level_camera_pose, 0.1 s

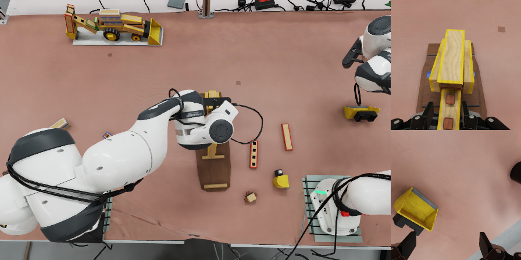R 708 856 504, 52 85 3, 55 -36 76, 89. L 46 948 365, -3 89 46, 100 1 4, 44. Camera 1057, -2 95 31, 100 3 0
R677714376552585503555464576089 L511737341497589546600501504044

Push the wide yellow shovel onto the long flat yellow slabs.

R681722369543589484574475562089
